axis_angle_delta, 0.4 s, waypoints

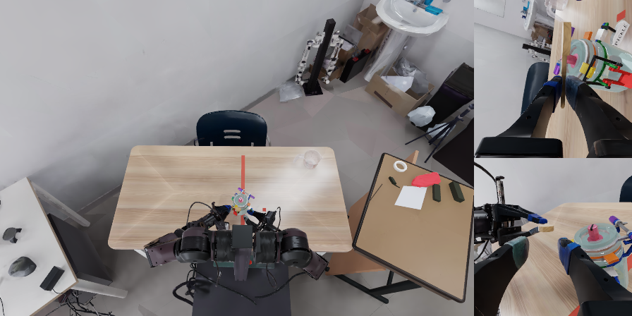R 211 -14 161, 55 83 13, 80 -48 -36, 29. L 246 63 150, 63 -75 -22, -43 -9 -90, 4. Camera -195 22 1337, 51 1 -86, 2 -100 0

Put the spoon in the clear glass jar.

right position: -0.1 0.3 -1.4; rotation: 0.84 -0.50 -0.24 4.0; gripper: 3.0
left rotation: -0.78 -0.58 0.24 0.7; gripper: 0.0
